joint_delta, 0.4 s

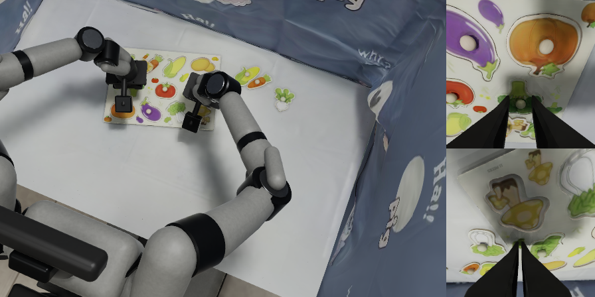R joints -46 19 -61 -75 -69 -36 -58, 496 -24 21, 24 1 -97, 1 100 1, 3. L joints -50 42 -66 -79 -45 -34 -57, 448 182 19, 2 1 -100, -36 93 0, 29. Camera 22 -247 1278, 27 10 -96, 37 -93 1

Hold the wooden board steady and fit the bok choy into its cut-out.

R488512497480517507481501 L485513495481514508488501
